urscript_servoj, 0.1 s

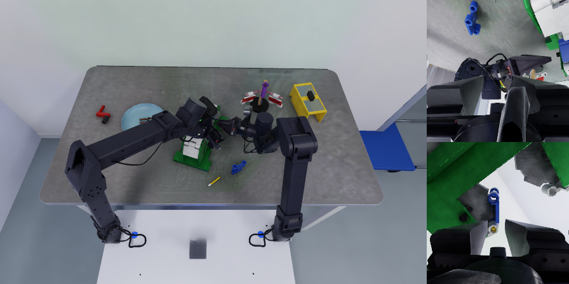R joints 7 125 53 63 -63 24, 423 -86 115, 32 95 -2, -77 27 58, 23. L joints -47 99 83 -28 15 6, 307 -77 199, 27 -67 -69, 86 49 -14, 43. Camera -166 -34 928, 52 -2 -85, -1 -100 2
servoj([0.1258, 2.1835, 0.9231, 1.0956, -1.0937, 0.4249]) # right
rq_move(188) # right
servoj([-0.8154, 1.7323, 1.4447, -0.4891, 0.2580, 0.0972]) # left
rq_move(130) # left

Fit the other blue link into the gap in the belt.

rq_move(185) # right
servoj([-0.9087, 1.7425, 1.4790, -0.5540, 0.1415, 0.0410]) # left
rq_move(128) # left
